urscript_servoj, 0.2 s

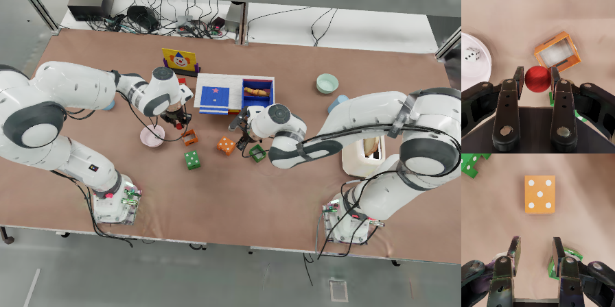R joints 53 -2 13 -146 -9 165 15, 215 -29 178, 17 30 -94, 87 -49 0, 34. L joints -24 -11 -20 -156 -6 146 -38, 292 264 137, -1 1 -100, 0 -100 -1, 31. Camera -292 -4 1190, 40 2 -92, 8 -100 2
servoj([0.9214, -0.0302, 0.2201, -2.5411, -0.1531, 2.8796, 0.2635]) # right
rq_move(152) # right
servoj([-0.4223, -0.1971, -0.3483, -2.7180, -0.0993, 2.5402, -0.6608]) # left
rq_move(163) # left

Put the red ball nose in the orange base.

rq_move(154) # right
servoj([-0.4235, -0.0674, -0.3995, -2.6671, -0.0379, 2.6175, -0.7875]) # left
rq_move(255) # left
